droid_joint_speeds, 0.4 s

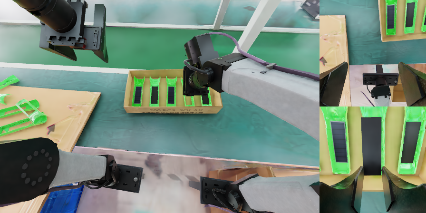R joints 29 92 65 -31 11 19, 337 -45 109, 54 9 -84, 13 -99 -2, 30. L joints 12 87 110 -87 5 9, 277 258 312, 44 1 -90, 3 -100 0, 87. Camera 23 28 549, 46 8 -88, 13 -99 -2

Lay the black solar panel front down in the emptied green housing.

[0.00, 0.11, 0.01, -0.01, -0.01, 0.00, 0.73, 0.00, 0.00, 0.00, 0.00, 0.00, 0.00, 0.00]
